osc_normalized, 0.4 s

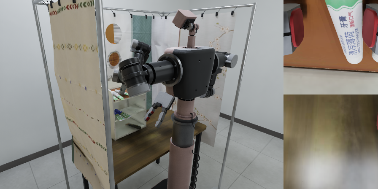R 298 3 122, 0 66 -75, 100 0 1, 106. L 506 93 342, 57 5 -82, -10 100 0, 66. Camera -596 848 805, 72 -60 -34, -64 -77 0

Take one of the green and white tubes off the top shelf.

[0.000, 0.000, 0.000, 0.000, 0.000, 0.000, -1.00, 0.002, -0.006, -0.007, 0.001, -0.001, 0.004, -0.21]
